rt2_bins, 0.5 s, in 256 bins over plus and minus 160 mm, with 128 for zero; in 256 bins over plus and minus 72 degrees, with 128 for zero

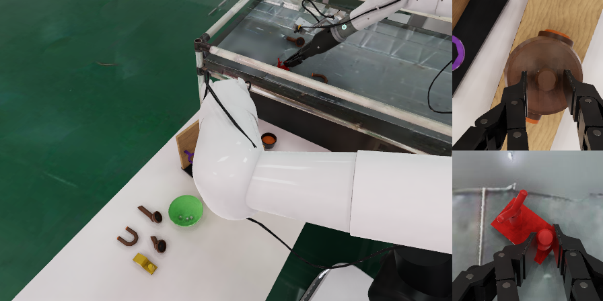R 597 -397 212, 63 12 -77, 20 -98 1, 14. L 501 23 162, 22 -36 -91, -86 -51 -1, 29. Camera 135 486 928, 40 -46 -79, -75 -66 0

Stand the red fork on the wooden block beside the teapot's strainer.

0 128 128 136 128 128 128 233 127 130 133 128 128 128 174
